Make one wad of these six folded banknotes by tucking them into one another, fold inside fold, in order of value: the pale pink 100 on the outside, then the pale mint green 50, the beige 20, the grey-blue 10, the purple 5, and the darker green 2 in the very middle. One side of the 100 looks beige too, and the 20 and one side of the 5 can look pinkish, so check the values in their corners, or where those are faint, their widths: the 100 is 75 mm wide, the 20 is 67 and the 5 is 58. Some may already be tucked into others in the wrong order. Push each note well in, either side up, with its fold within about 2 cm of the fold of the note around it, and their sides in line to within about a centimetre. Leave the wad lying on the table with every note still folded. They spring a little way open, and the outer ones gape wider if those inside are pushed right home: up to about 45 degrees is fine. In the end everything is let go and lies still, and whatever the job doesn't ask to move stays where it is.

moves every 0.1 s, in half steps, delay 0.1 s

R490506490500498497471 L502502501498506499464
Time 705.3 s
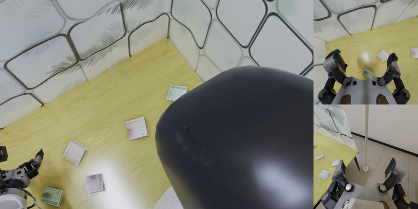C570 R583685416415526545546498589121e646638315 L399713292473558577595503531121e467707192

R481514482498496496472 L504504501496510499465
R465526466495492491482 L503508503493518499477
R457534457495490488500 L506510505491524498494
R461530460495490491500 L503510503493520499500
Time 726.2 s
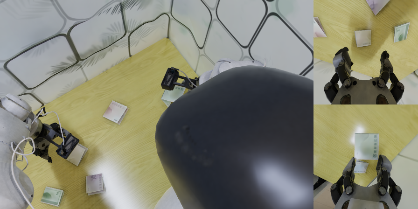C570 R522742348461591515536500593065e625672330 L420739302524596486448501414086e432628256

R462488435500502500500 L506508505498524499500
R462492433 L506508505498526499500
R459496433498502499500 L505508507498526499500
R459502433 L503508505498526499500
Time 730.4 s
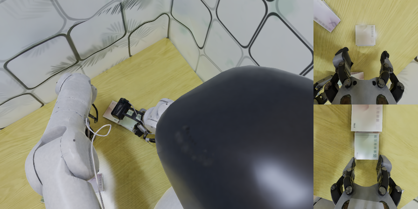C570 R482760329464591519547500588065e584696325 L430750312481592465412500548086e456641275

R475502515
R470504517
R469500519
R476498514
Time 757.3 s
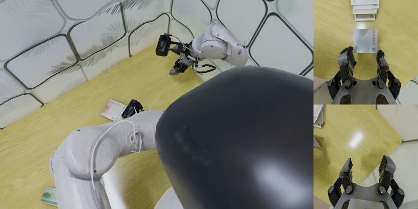C570 R515743382452587512524500597083e613675335 L492750325463591520550501587063e463644277

L492510504500498500500
L496506502
hold
hold
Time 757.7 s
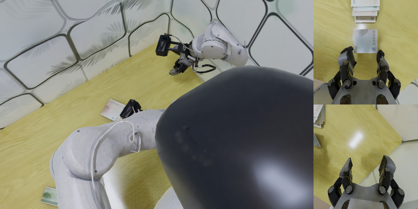C570 R515743382452587512524500597083e613675335 L491751326462591520549501587063e463645277

hold
L496506502
L491512505
L475520511
L463526516
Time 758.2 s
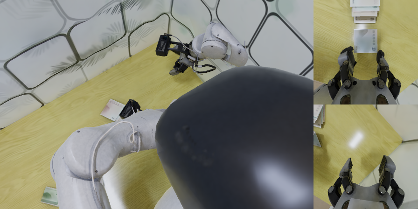C570 R515743382452587512524500597083e613675335 L490753327463591520549501587063e463646277

L454524522
L453518523500500500500
L467508515
L471504513
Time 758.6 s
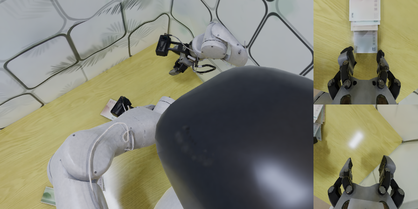C570 R515743382452587512524500597083e613675335 L482757331463591520549501587063e461648276

L472504516
L466504516
L474502512e503486503
L480500509e506484505
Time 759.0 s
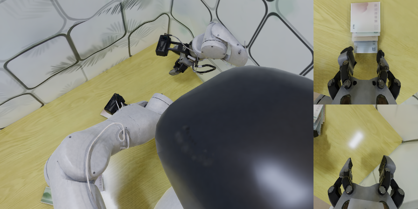C570 R515743382452587512524500597083e613675335 L477758333463591520549501587063e460648276

L481496513
L485498511
L487498510
L491498505
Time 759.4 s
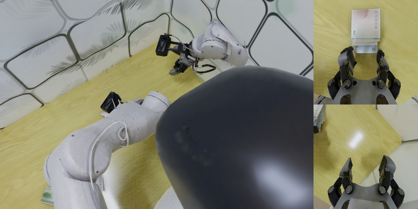C570 R515743382452587512524500597083e613675335 L474758335463591520549501587063e460647276

L488498505
L486498507e505488504
L486498507e507486504
L494496508
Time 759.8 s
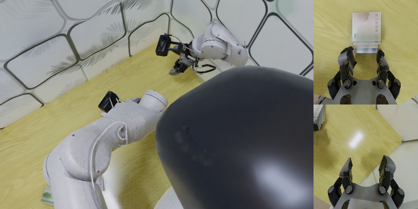C570 R515743382452587512524500597083e613675335 L472758336463591519549501587063e461646276

L499498504
hold
hold
hold
L500498500501500498520
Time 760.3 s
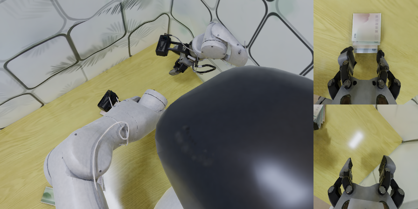C570 R515743382452587512524500597083e613675335 L471757336463591520549501587063e461645277

L500500500501500498520
L503498497500500500513
L505496497
L515482491500502500495
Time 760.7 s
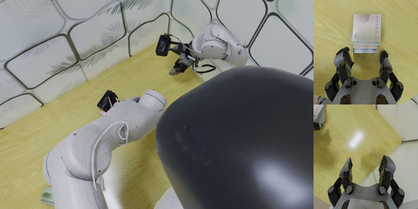C570 R515743382452587512524500597083e613675335 L471757336463591520549501587081e461644276

L521468487500502500495
L515454469501508498500
L505448453501514498500
L491460438498520499500
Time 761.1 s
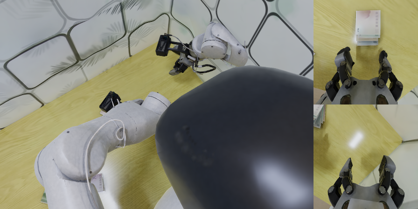C570 R515743382452587512524500597083e613675335 L474750331464591522552500585077e458638276

L482474436498522499500e462438477
L476482434498522499500e466444475
L472486433498522499500
L470494429498522499500
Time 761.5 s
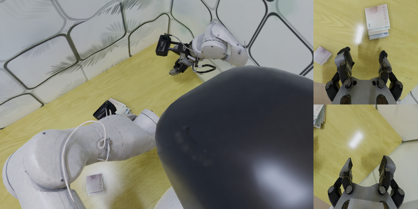C570 R515743382452587512524500597083e613675335 L471745319469591527565500576077e450627271

L472498427498524499500
L484500453497514500500
L482500452497512500500
L477500443498520499500
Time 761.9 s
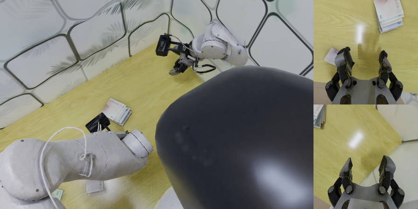C570 R515743382452587512524500597083e613675335 L466745308473591531575500566077e443622265

L470504426497522497500
L481502454498512499500
L482502452497512500500
L482500444498520499500
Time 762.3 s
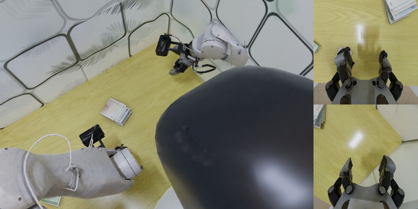C570 R515743382452587512524500597083e613675335 L462745298477592533583501556077e439618260

L473502426497522497500e465486458
L482500452498512499500e473494470
L484504450497510497500
L480506442498520499500
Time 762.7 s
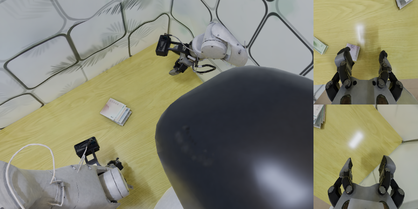C570 R515743382452587512524500597083e613675335 L458745287483592535590500544077e434616255

L472508427497522500500
L482504452497512500500
L483506460497508500500
L488508464498512499500
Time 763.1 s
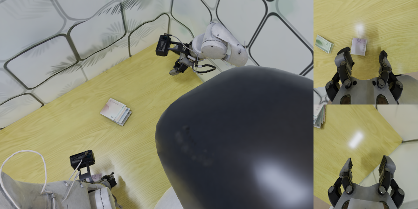C570 R515743382452587512524500597083e613675335 L453747277487592536595501532077e433614252

L486508457498510499500e486502483
L488506467498510499500e486502483
L493506471498506499500
L495504478498504499500
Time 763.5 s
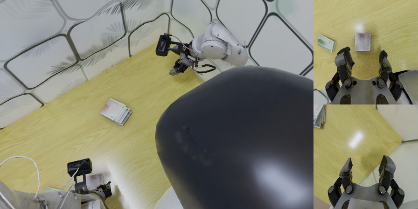C570 R515743382452587512524500597083e613675335 L451748271490592537597501524077e431614250

L498504480498504499500
L498504483498504499500
L500504484500504497500
L500504484500504497500
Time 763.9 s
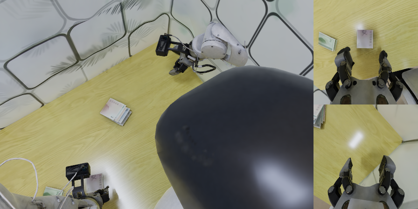C570 R515743382452587512524500597083e613675335 L449749268491593536598501521077e430614250

L499504486500504500500
L499502489
L502502491
L504502495
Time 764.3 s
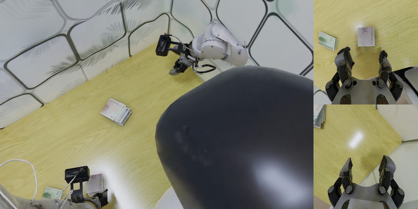C570 R515743382452587512524500597083e613675335 L448749266492593537598501519077e430615250

L505500497
L504500498
L504500498
L504500498
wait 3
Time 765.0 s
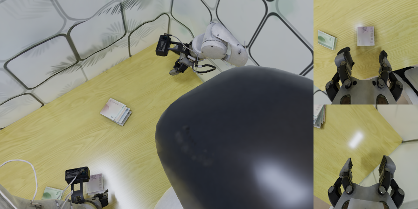C570 R515743382452587512524500597083e613675335 L449750265492593537598501519077e430616250

hold
L500508503
L499516507
L495522512
L495522512
L497520510
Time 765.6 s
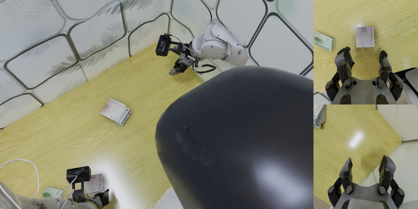C570 R515743382452587512524500597083e613675335 L449753266493593537598500519077e430618250

L496518507
L496516507500498500500
L498508506
L498508506500500500495
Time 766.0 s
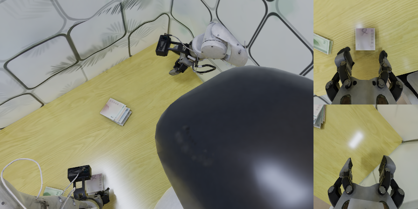C570 R515743382452587512524500597083e613675335 L449756267493593537598500519077e429622252

L498512506500500500495
L498514506500500500492
L499508504500500500492
L499502504500500500492
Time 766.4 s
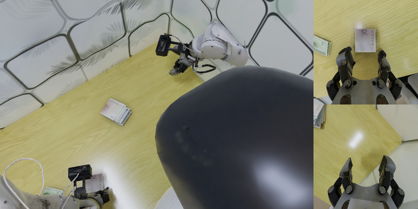C570 R515743382452587512524500597083e613675335 L448758268493593537598500519070e429623252

L499500504500500500492
L497500503500500500492
L497500503500498500492
L497500503500498500492
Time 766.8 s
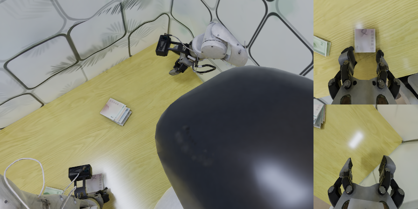C570 R515743382452587512524500597083e613675335 L449758268493593536598500520059e429624252

L499500504500500500492
L499500502500500500492
L499500502500500500495
L500500500500500500495
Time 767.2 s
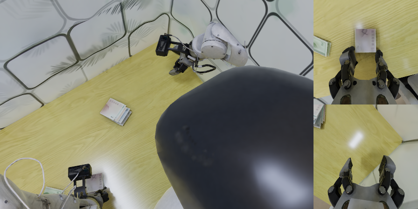C570 R515743382452587512524500597083e613675335 L448758268493593536598500520055e429623252

L500488500500496500506
L500478500500492500500
L503454500500482500500
L504436501500476500500
